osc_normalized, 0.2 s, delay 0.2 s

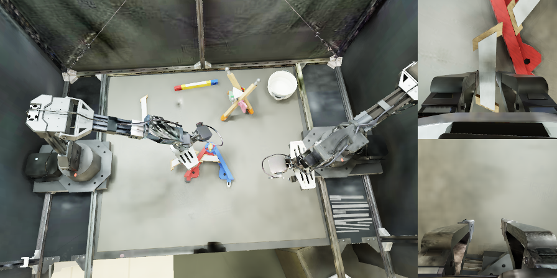R -94 -275 126, -2 17 -99, 100 9 0, 33. L 3 93 58, 0 0 -100, -86 -51 0, 19. Camera -283 1 1022, 34 -1 -94, -5 -100 -1

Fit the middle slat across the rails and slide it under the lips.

[0.000, 0.000, 0.000, 0.000, 0.000, 0.000, -0.05, -0.070, -0.128, 0.007, -0.007, -0.004, -0.217, 1.00]
